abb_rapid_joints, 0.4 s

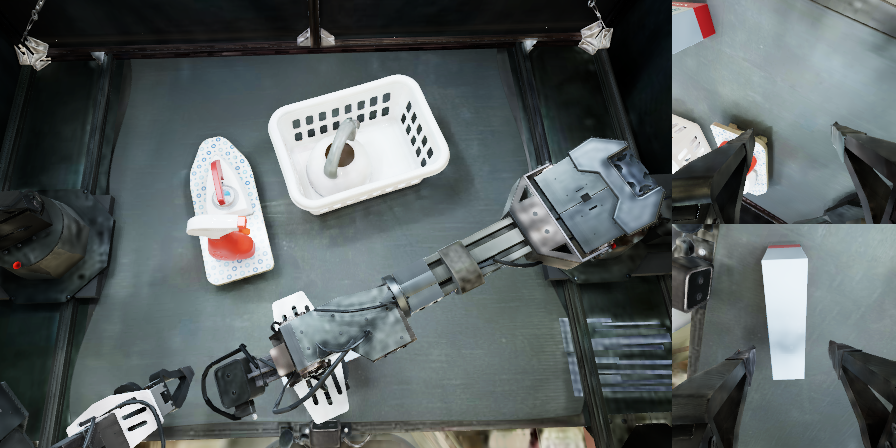R joints 23 37 -33 1 86 4, -211 6 113, 0 -2 -100, 94 34 0, 54. L joints -61 10 19 30 73 -7, -236 219 98, 37 -35 -86, -29 84 -46, 62. Camera -250 -13 773, 34 -2 -94, -4 -100 1
T_ROB_R: MoveAbsJ [22.7,36.7,-32.9,0.7,86.1,3.9], vmax, fine, tool0;
T_ROB_R: g_MoveTo 54.2;
T_ROB_L: MoveAbsJ [-61.2,10.4,19.5,29.7,72.6,-7.0], vmax, fine, tool0;
T_ROB_L: g_MoveTo 61.6;

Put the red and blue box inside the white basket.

T_ROB_R: MoveAbsJ [23.1,38.4,-28.8,0.3,79.7,4.5], vmax, fine, tool0;
T_ROB_L: MoveAbsJ [-61.2,9.9,19.3,29.4,72.4,-6.4], vmax, fine, tool0;
T_ROB_L: g_MoveTo 62.0;
